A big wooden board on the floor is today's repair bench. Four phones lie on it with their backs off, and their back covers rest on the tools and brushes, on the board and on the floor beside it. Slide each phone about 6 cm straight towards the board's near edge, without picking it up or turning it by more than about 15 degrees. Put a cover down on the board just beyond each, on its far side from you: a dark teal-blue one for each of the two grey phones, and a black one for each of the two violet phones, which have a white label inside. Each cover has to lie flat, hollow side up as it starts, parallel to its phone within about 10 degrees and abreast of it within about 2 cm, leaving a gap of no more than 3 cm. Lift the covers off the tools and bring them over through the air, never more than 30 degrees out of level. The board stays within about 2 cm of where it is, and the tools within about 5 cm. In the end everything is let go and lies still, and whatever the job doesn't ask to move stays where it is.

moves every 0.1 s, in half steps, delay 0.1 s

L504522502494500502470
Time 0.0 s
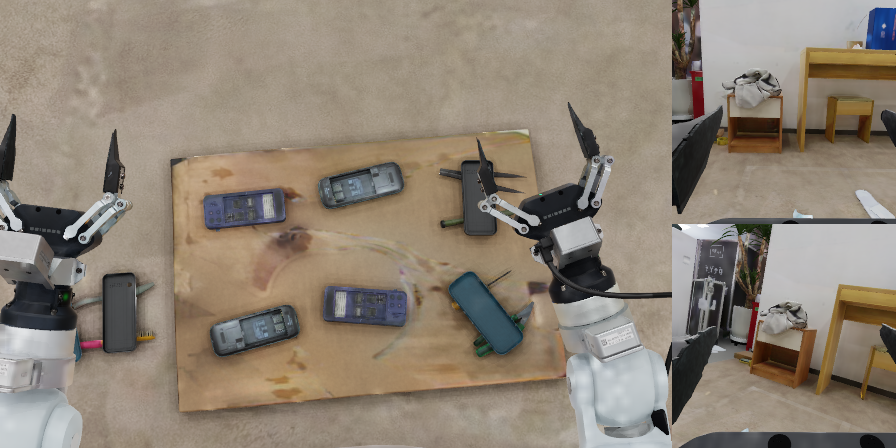C575 R552711335464467587593482532096e584732179 L444696330513479597599497486096e419726168

L510546505486498503470
L514566505480498502476
L516570505478498502491
L516572505478496502500
L518572505480496502500
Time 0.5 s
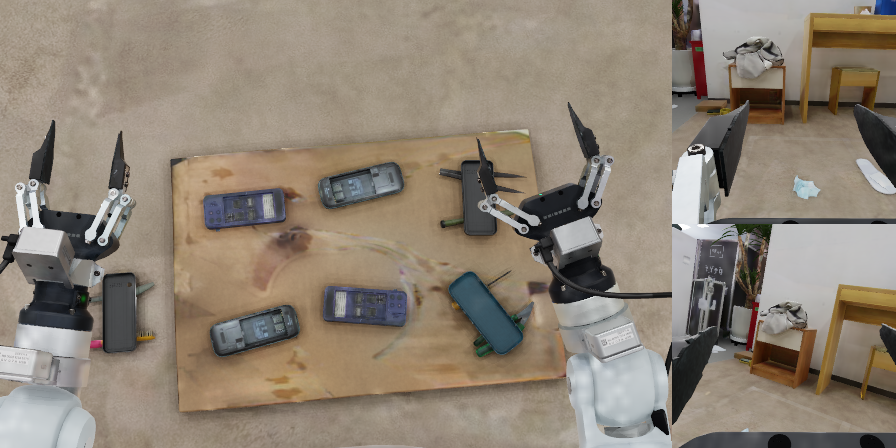C575 R552711335464467587593482532096e584732179 L446711331511495599599498489066e419726168

L518570505480498502500
L515572507478498502500
L515570507478498502500
L516570505478498502500
L516570505480496500500
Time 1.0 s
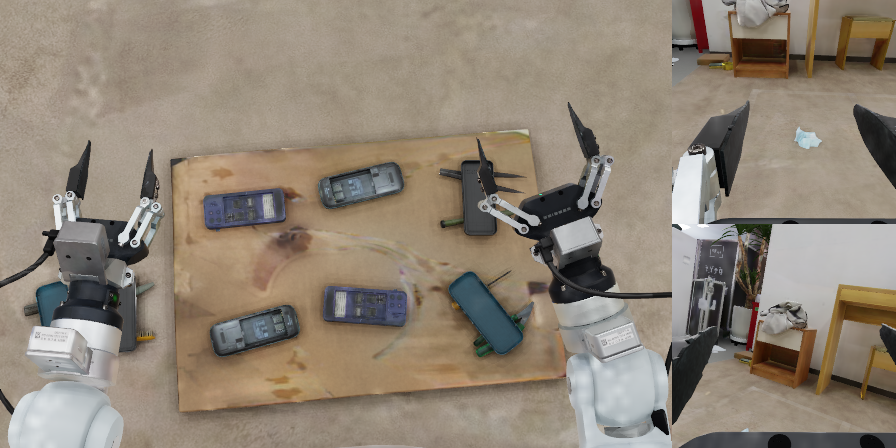C575 R552711335464467587593482532096e584732179 L450730332509515598600498492066e421728170

L515570507480496500500
L517572507478498502500
L515570507478498502500
L515570507480496500500
L515570507480496500500
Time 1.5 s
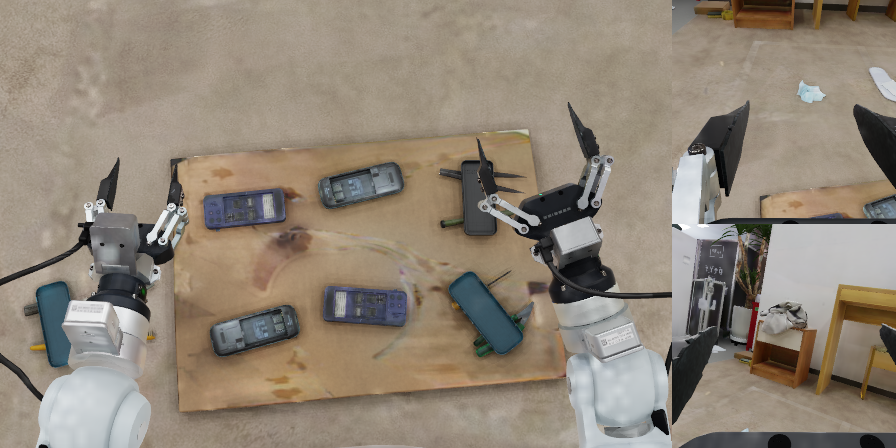C575 R552711335464467587593482532096e584732179 L454747333505534594600498495066e424731175

L517572507478498502500
L515570507478498502500e501512538
L515570507478496500500e497510540
L517572507478498500500
L517572507478498500500
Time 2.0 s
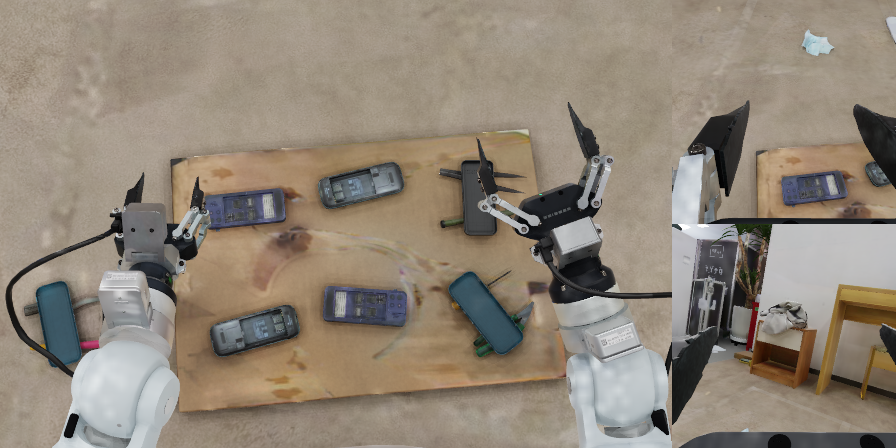C575 R552711335464467587593482532096e584732179 L457765333502552586600498498066e426734183

L515572507478496500500
L517572507478496500500e496508548
L517572507478498500500e484504553
L515572507478500502500
L516572505478498500500
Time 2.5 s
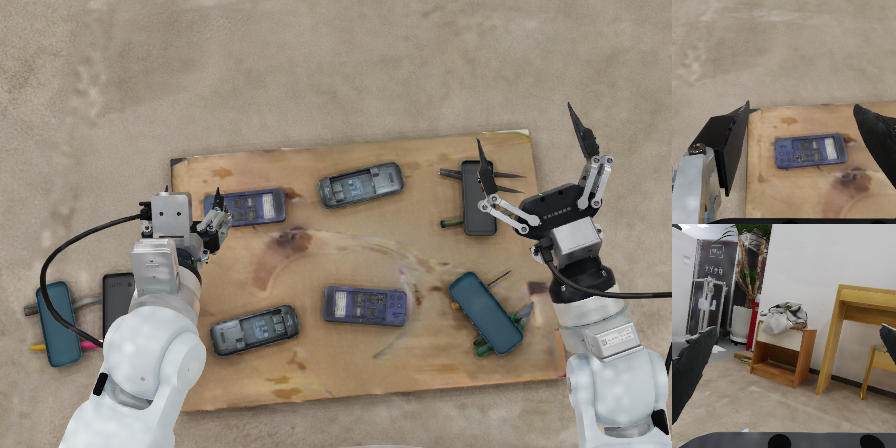C575 R552711335464467587593482532096e584732179 L461783334500568574600499501066e427737195

L518572505478496500500
L513572507478498502500
L515572507478498500500
L512574507478498502500
L512574505478498502500e491490569
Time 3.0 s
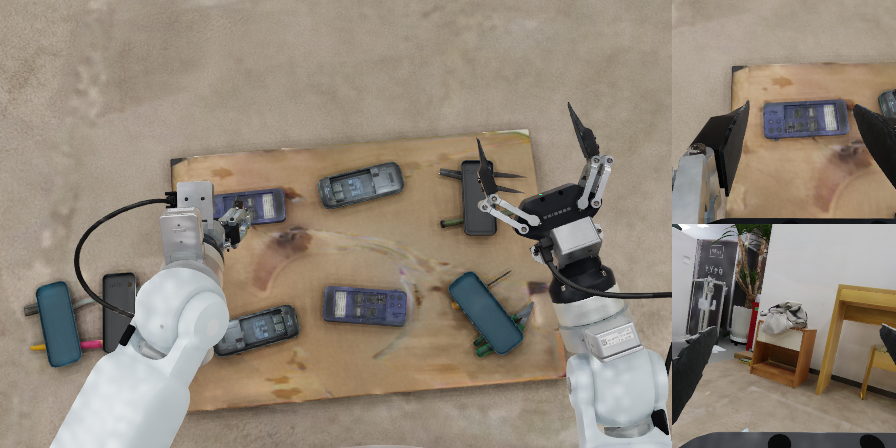C575 R552711335464467587593482532096e584732179 L465801335498581559600499505066e424736210

L514574505478498500500
L512572507478498500500
L512568505478496500500e507488565
L506544504486498501500
L502534504490498501500
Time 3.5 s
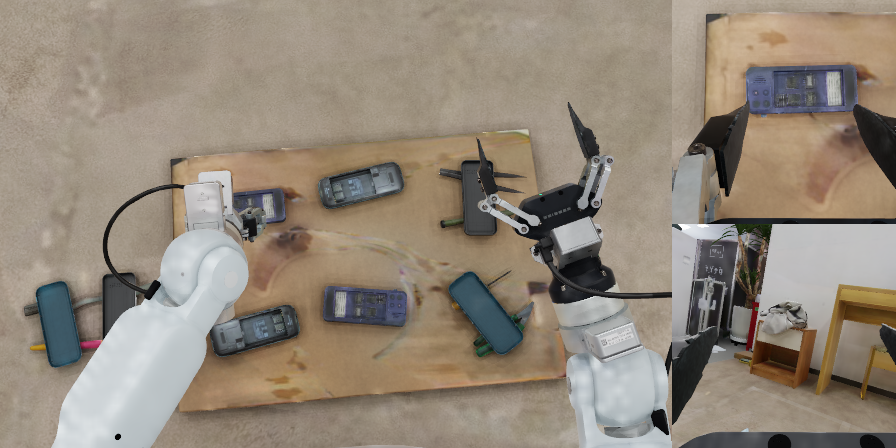C575 R552711335464467587593482532096e584732179 L469817336497590544600499507066e425733226

L506536502490498501500
L510536501490500499500e494484546
L506530500490500499500e485478545
L494522504492500503500
L498518504
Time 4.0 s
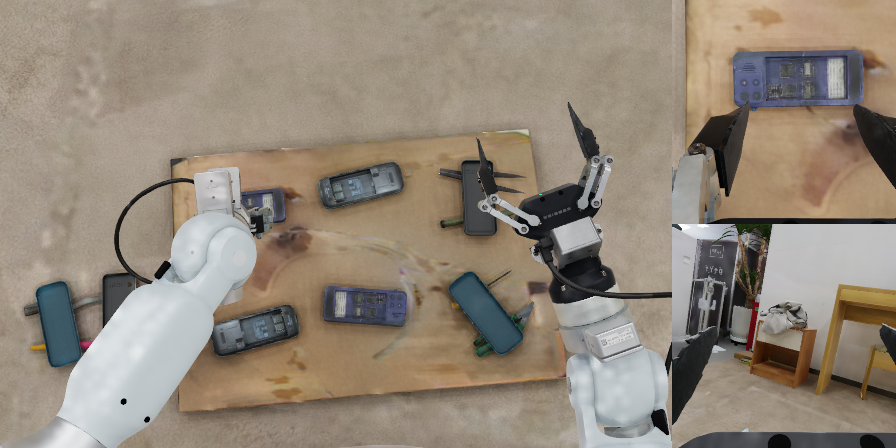C575 R552711335464467587593482532096e584732179 L470823337497593537600499508066e425731233

L504516500496500500500e492484529
L502518500494498500500e485478535
L496514504
L498514504496500502500
L502510498e497490518
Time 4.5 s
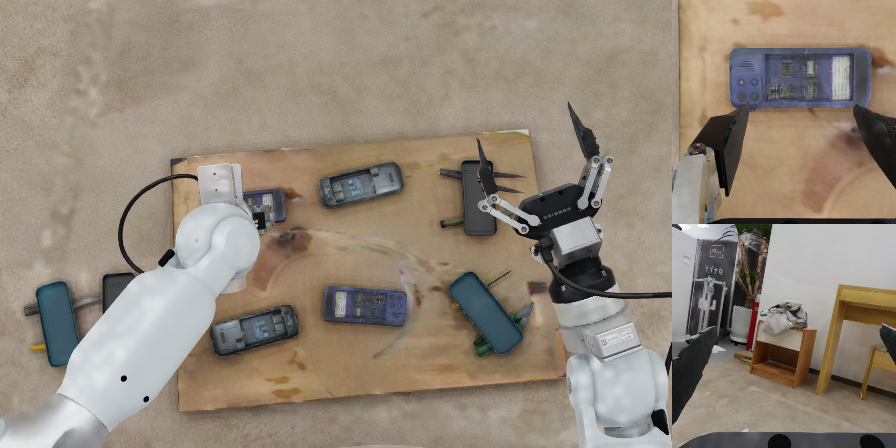C575 R552711335464467587593482532096e584732179 L471827336497594533600500509066e424728239

Le493490515
L496498504
L498500502
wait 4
L498506522
L497512544
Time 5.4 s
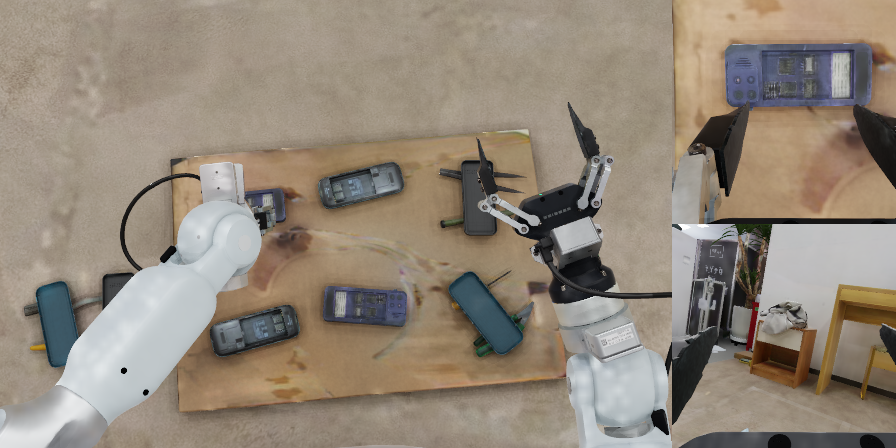C575 R552711335464467587593482532096e585731180 L471828338498595532600499509066e425726243

Re536490503 L496514558
Re546486504 L493516560e523468566
R494504498 L492524554e527464568
L486528555
R514520499492502499500 L489544535
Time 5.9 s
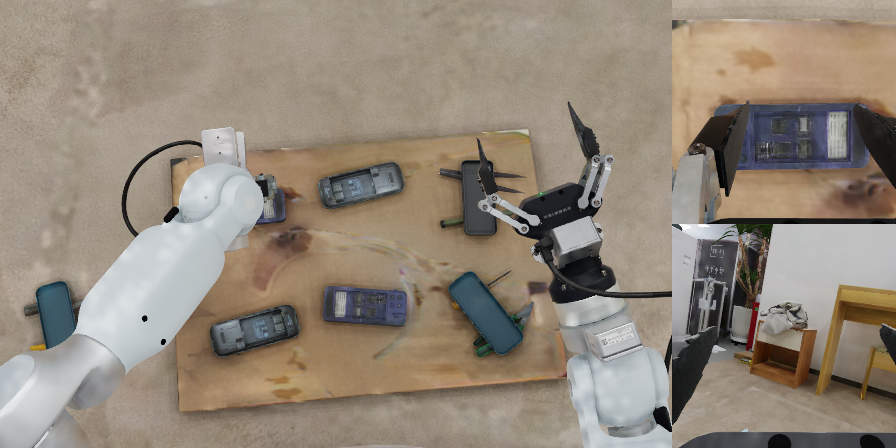C575 R551711335464467587593482532096e589730179 L471832352499594533600499509066e432721255

R526538500484504497500e543476487 L491554517
R538552499478504494500e550470482 L490550497
R539558495476504494500 L491538487
R540562495474504494500 L495520482e492498501
R540560497474504494500 L500510472e474500494
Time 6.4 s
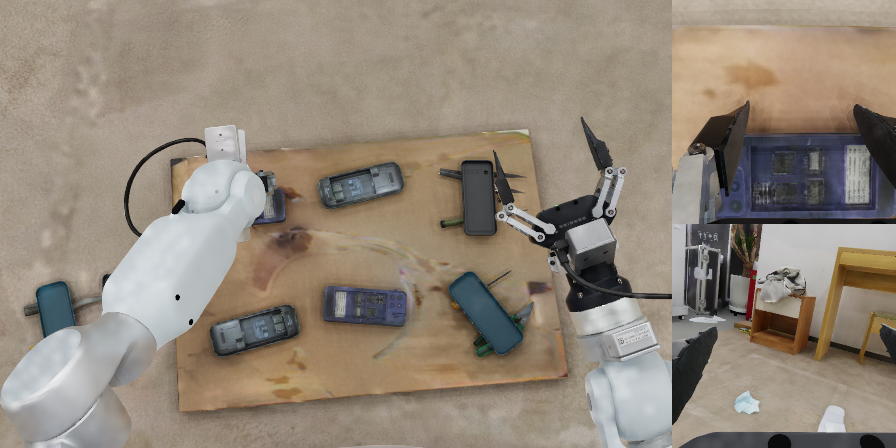C575 R560725334466487593594486532096e596725176 L470842352498594533600499510066e438720258

R542558497476504494500 L503500460
R542558497476504494500 L508498448
R542560497475504492500 L515500439
R542560497475504492500 L517500439
R542558497476502494500 L514502449
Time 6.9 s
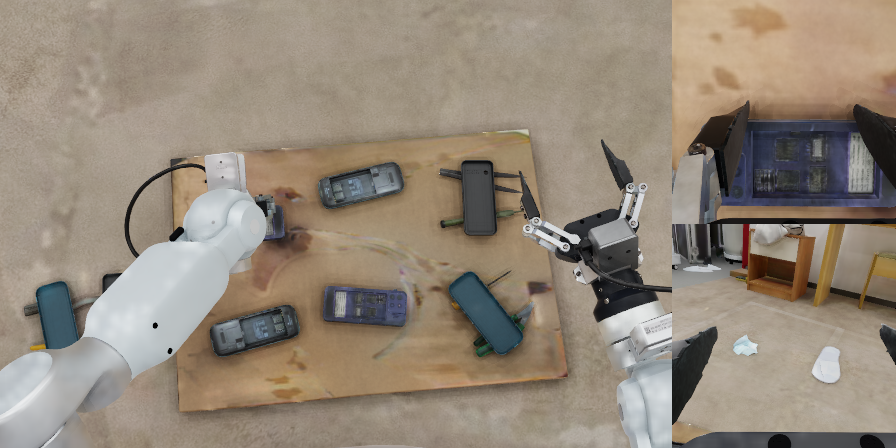C575 R569739334469508595594489532096e601722174 L470841342496594533600500509066e430722253

R542558499476502494500 L513502457e473500484
R544560499475504492500 L510502473e482494497
R542558499475504492500 L506504480
R544558499477502492500 L503504488
R544560501477502492500 L505504490
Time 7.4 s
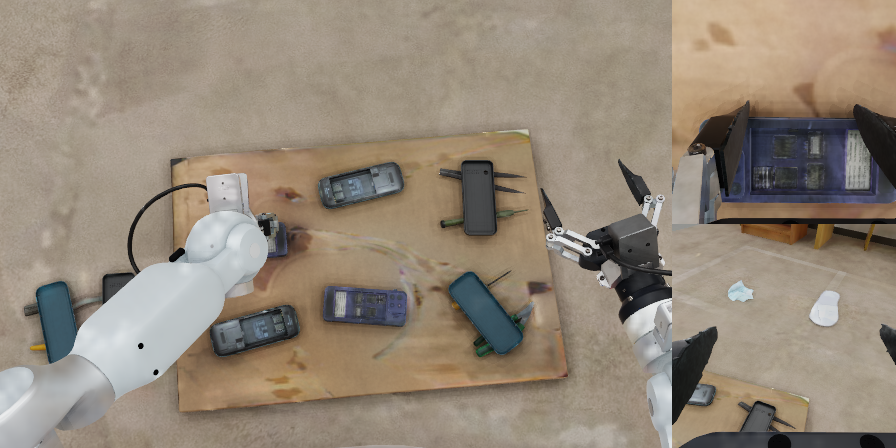C575 R579754333471530591594492533096e607719176 L471841338497594534600500509066e425722250

R546558504475504492500 L503486490
R544554503477502492500 L503468490
R546552504477502492500 L505448488e464482499
R548556504477502492500 L509438487500498500500e460478499
R546554506477502492500 L512446471498498500500
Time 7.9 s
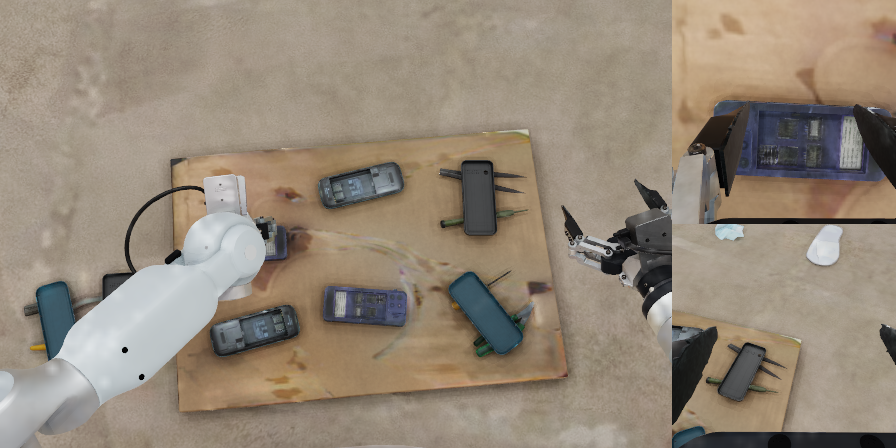C575 R589770332475551582595495532096e613717182 L470833334496595532599501510066e420720249

R546558504477502492500 L517458455494498498500
R544556505477500492500 L515474439492498497500
R546558504475500492500 L513484437492498497500
R548556506475502490500 L513492435492496497500
R548556506477502490500e546474558 L513496435492496497500
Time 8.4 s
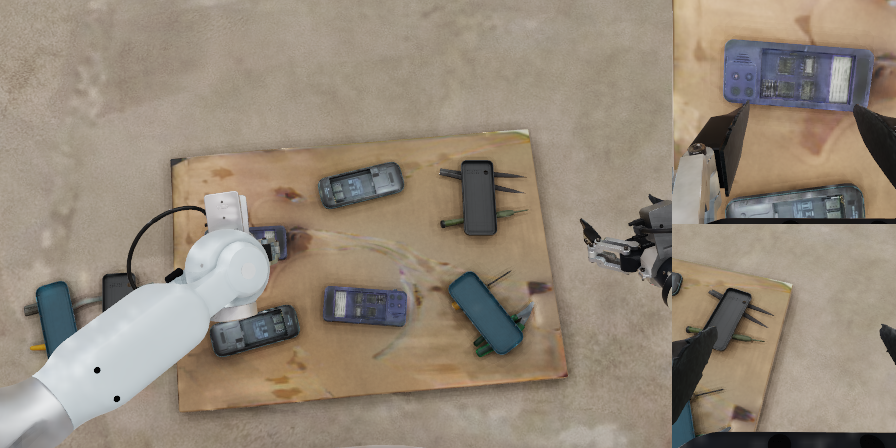C575 R599785331478570568595499532096e619715192 L473827320496597525599501513066e413719244

R548556506477500490500e547468562 L513498435492496497500e479498480
R556558502475498488500 L511500435492496497500e481498483
R552556504475500490500 L509502435492498497500
R550550506479500490500 L511504439492498497500
R537530509488500493500e529474546 L507502460
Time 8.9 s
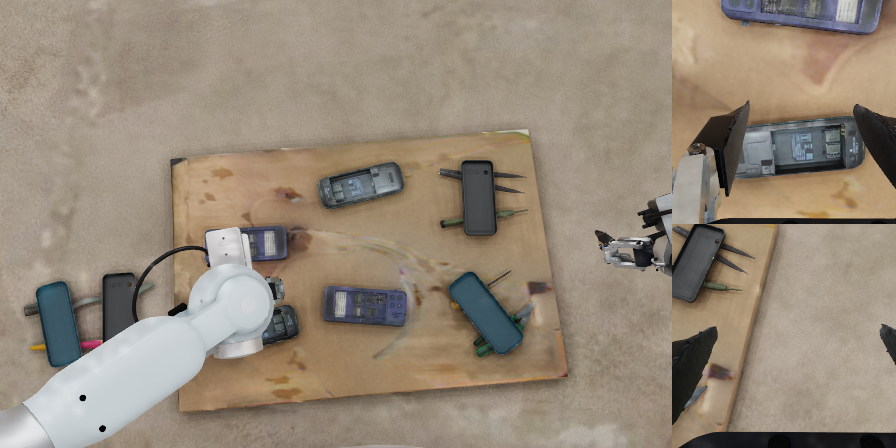C575 R607800330481584551595502532096e625712204 L475827304497598518599500517066e409720239

R529514508494500494500e529468534 L506500468498498500500
R528510502495500492500 L505500466496496500500
R524508502494500494500 L507502464
R522506504496500494500 L504500474498498498500
R522504504498500494500e523472520 L502500480
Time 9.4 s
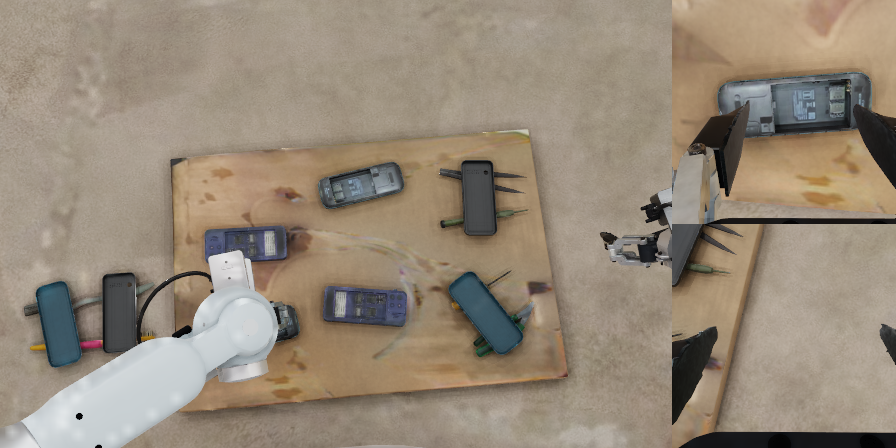C575 R609804331481586547595503532096e629709211 L476828295497599515598500519066e408720236

R520504502e527466520 L503500482498500500500
R526504500497500492500 L503498484496500500500
R524502502496500494500 L503498486
R520500504 L503500486
R520502502e519472517 L501500486498498500500
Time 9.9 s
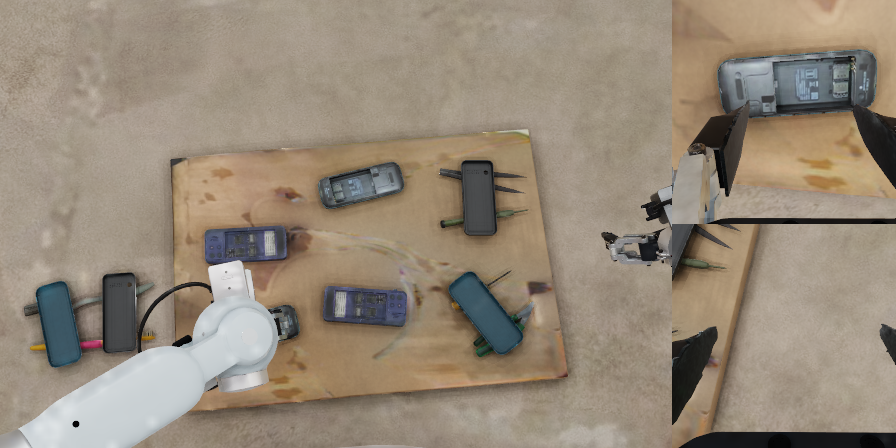C575 R610805331482587546595503532096e631706213 L477828292497599513598500519066e407721234

R518502501e519472515 L501500492
R524500500499500492500
R522496504500500494500
R518496501
R518498501
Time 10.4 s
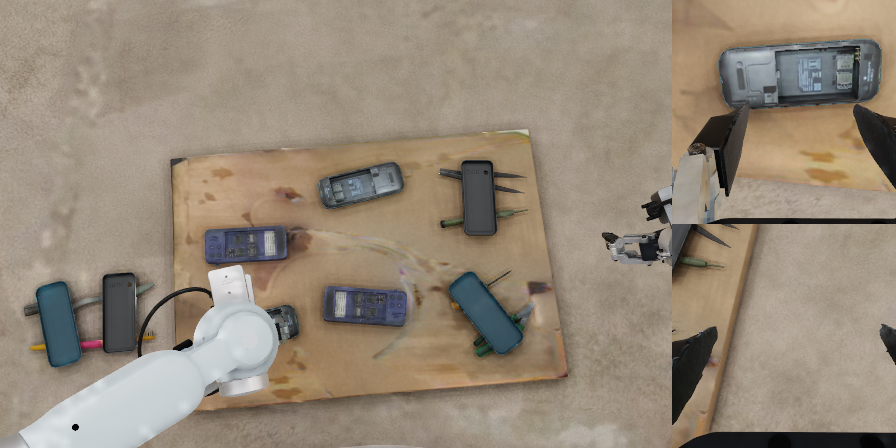C575 R611805331482587545595502532096e633703215 L477828291497599512598501520066e407721234

R514500501
R506500500
R504498500
hold
hold
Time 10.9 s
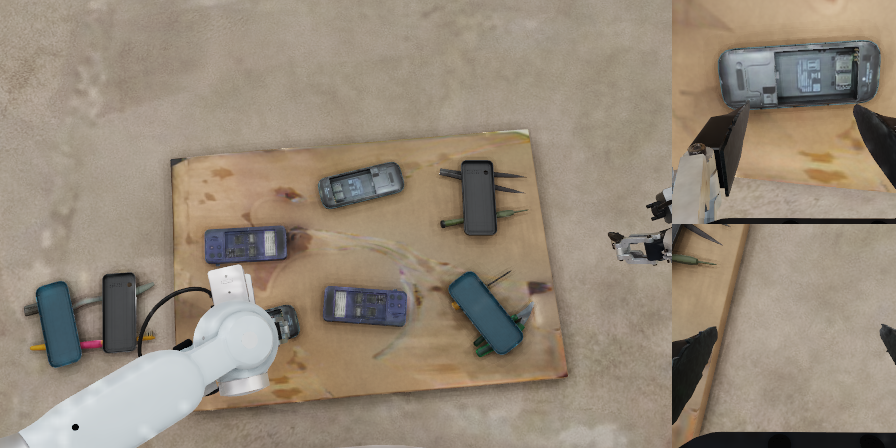C575 R612805331484588545595501532096e633703215 L477828291497599512598501520066e408721234

hold
hold
R480504502500502500469 L498506526
R460510505500502500469 L494512550
R433514509502502502476 L491518567502498498500
R425514510504502502492e487516513 L487524567
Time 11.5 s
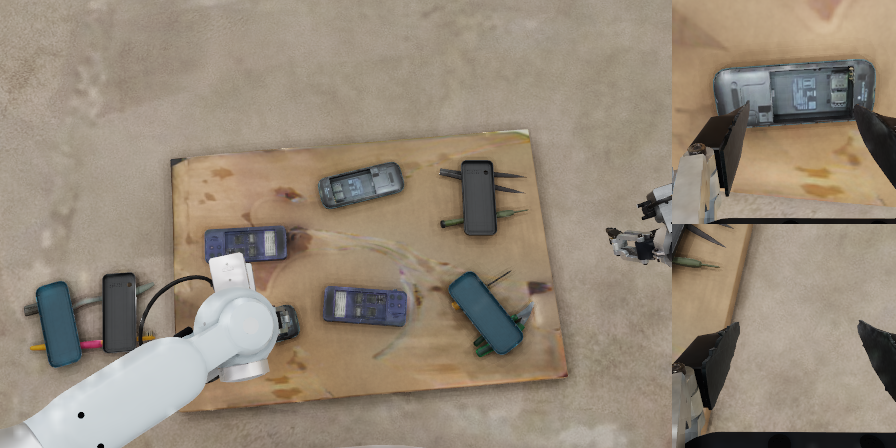C575 R607806332486588546595500530067e631705216 L477830298498599512598499520066e410721237

R421514510e489512517 L486540547
R425514508502500502500 L489552535
R427512512 L491552509
R423516510502502502500 L492544493
R423514510504502502500e482518523 L496524480
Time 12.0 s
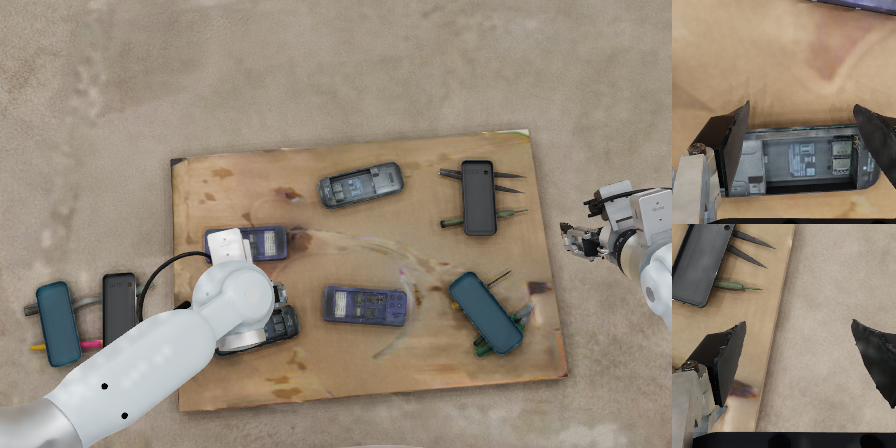C575 R591810334486586548596500528066e626711218 L475840305498599513598499520066e415723240

R421514510504502504500e486512527 L500510472
R427514508502500500500 L503500460
R427512512502502500500 L504498452
R419514510502502502500 L504498442
R421514510502502504500e476518528 L506498442
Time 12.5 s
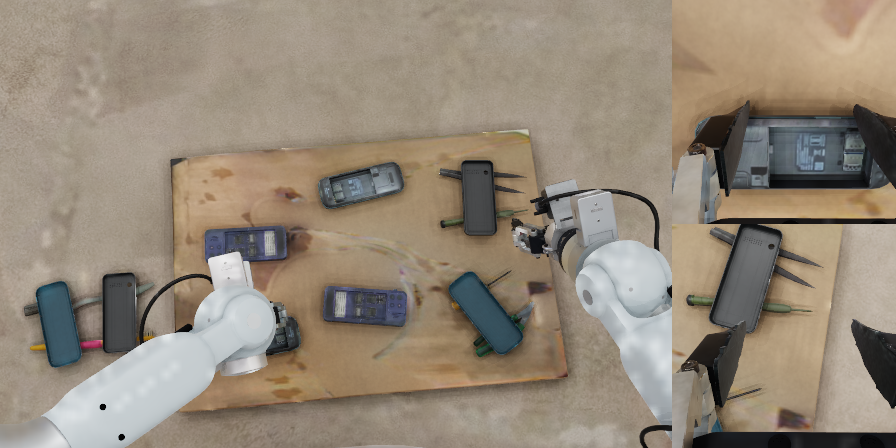C575 R571814337486585551597501525066e619718223 L476841294498599513598499521066e413724236

R423514510502502502500e479512535 L506500452
R431514513504502500500 L505500460
R425512512 L502500476
R423516508502502502500 L501500488
R425514510e467516532
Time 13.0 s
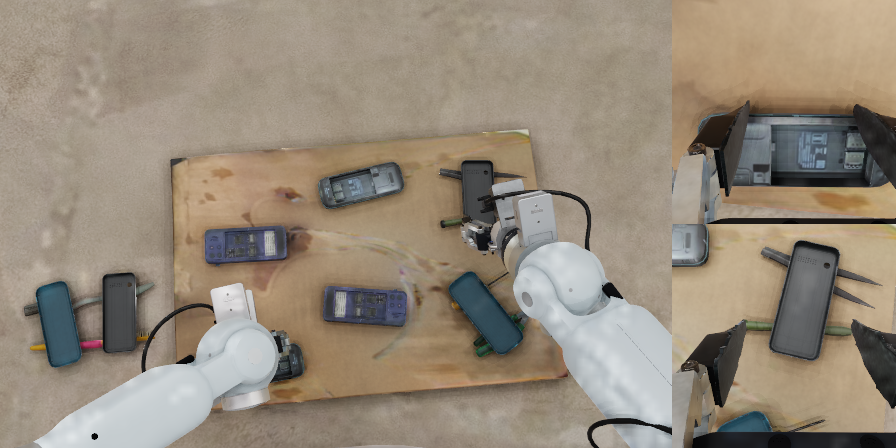C575 R557817339487584553597500523066e612723228 L477841288498599513598499520066e410724232

R425514510502502502500e469512536
R429512513504500500500 L498484498
R427514512504502500500 L498466498
R427516508 L502442500
R429514509502502502500e462514529 L504428504
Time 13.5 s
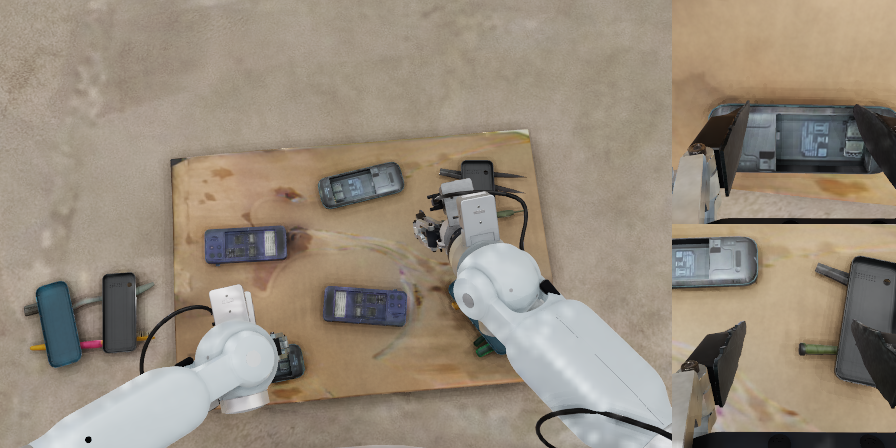C575 R540821341488583555598500520066e603727233 L476835286497599512598500521066e408722231

R451508508e480502529 L506442506
R455508509 L506442504
R453508510502502500500 L502436502
R449508508 L504438506e486490495
R452508504 L506456506e492494495
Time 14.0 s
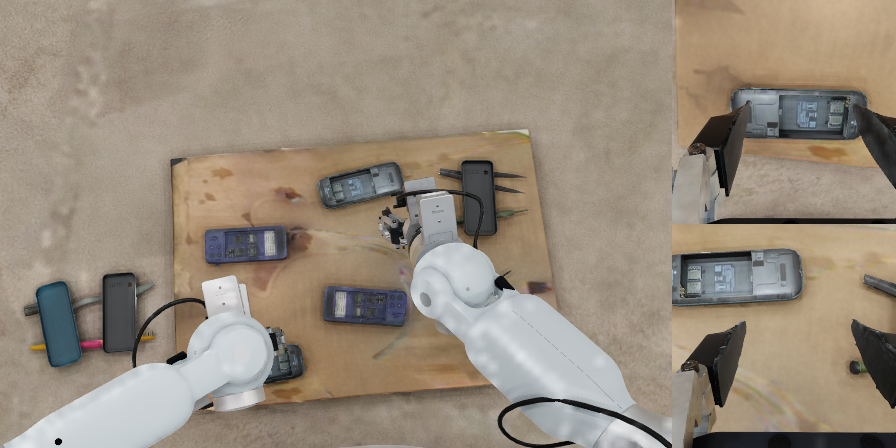C575 R528823343488582557598501519066e595730238 L476820287497599513598500520066e404719231

R459508507502502500500e476502522 L504472500
R461506507e478500522 L500480498
R468504504 L500482502
R475502506 L500484504
R480504504 L502486504
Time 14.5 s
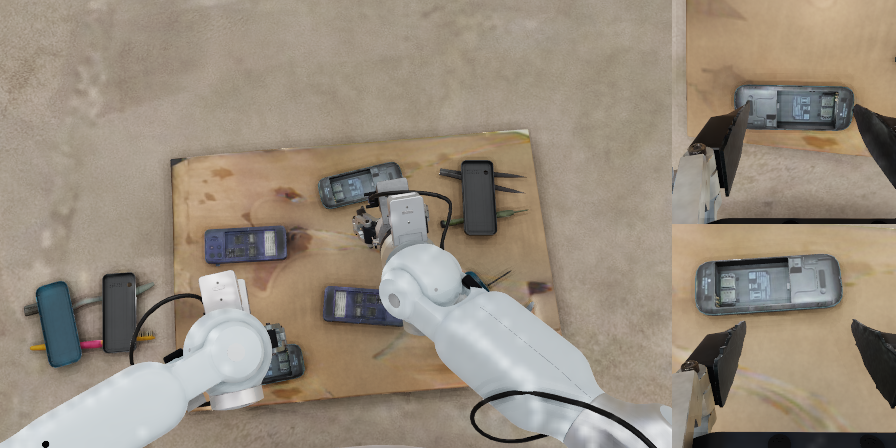C575 R521825344489581557598501518066e590731242 L476815287498599513598500520066e402718231

R480502504502500500500 L500488502
R482502503 L500490502e493488513
R482502503e493496515 L500490502e491486515
R484502503e495494518 L500490502
R490500505 L502494500
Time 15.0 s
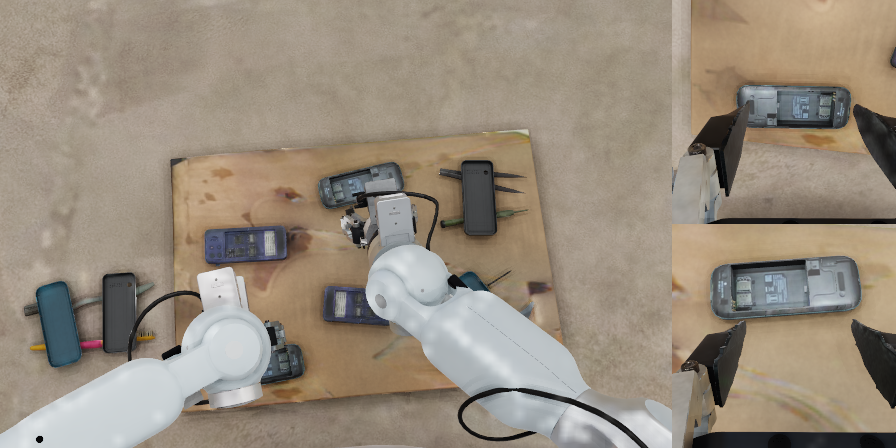C575 R517826344489581558598501517066e587731243 L477812287498599513598499520066e401716232

R496500504
R496500502
R496500502
R496498502
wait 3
R492504523
R488508549
R487508569
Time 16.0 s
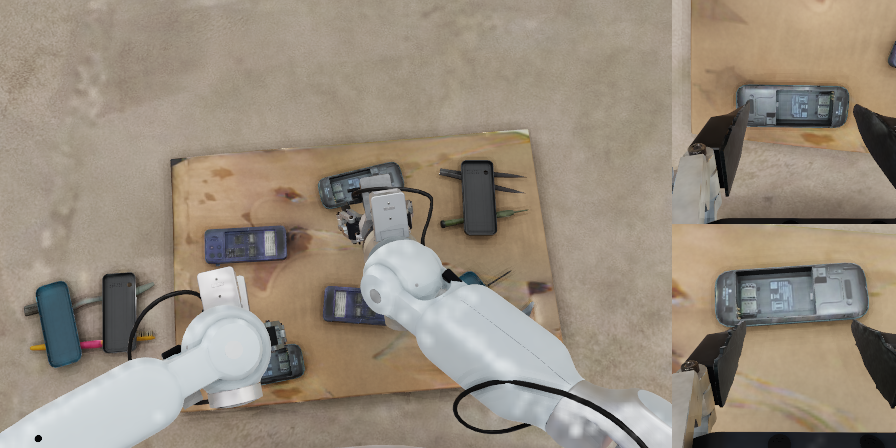C575 R515827349489581558598501518066e583730248 L477812287498599513598499520066e401716233

R488508573502502500500
R489512571
R489518567 Le495488514
R492534554 Le493486515
R497548538
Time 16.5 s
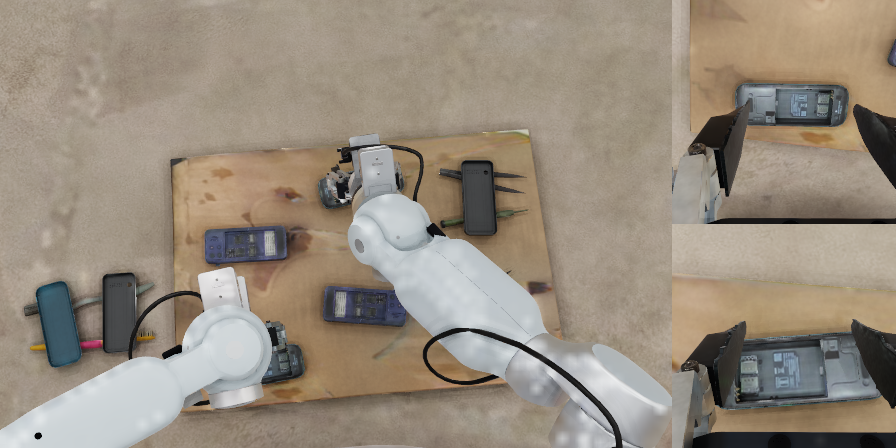C575 R512831365488580559599502517066e572728257 L477812287498599513598500520066e401715234

R503552510
R506544494
R506526480
R504510474
R505502456e546510479 Le495486514
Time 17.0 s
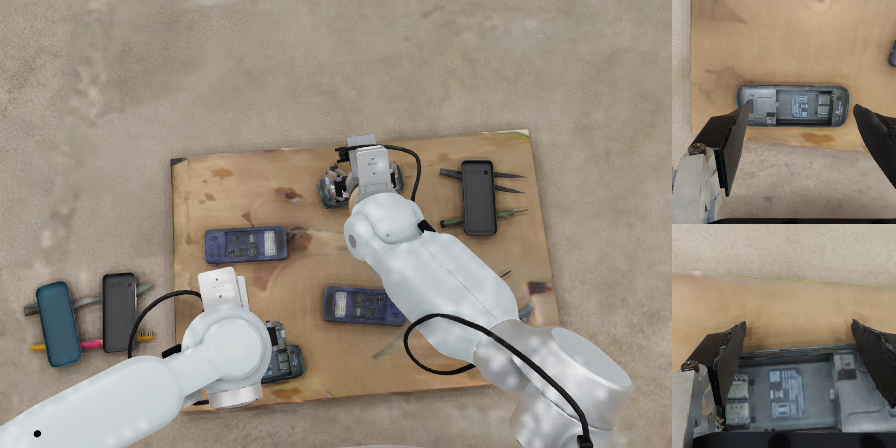C575 R511838364489580559599501517066e565727259 L477812287498599513598500520066e400714235

R511504441e558512470 Le495486516
R511506431 L475504506502500500510
R510508429 L455510507500498500510
R507508438 L433516509500498502508
R508506450 L433516513
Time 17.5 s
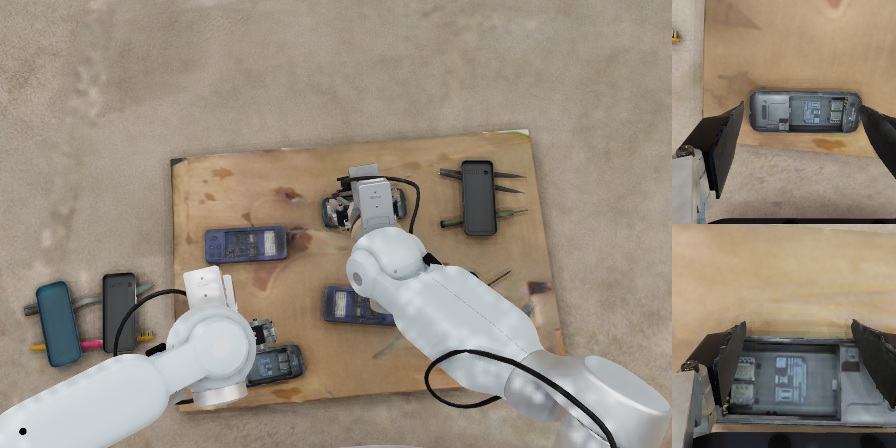C575 R513837352489580559599501517066e575730253 L470814288498599513598499520075e396710234

R506506468 L427516512
R506506480 L427516514502496502500
R505506490 L427516514
R507506492 L429516515
R506488494 L425518512
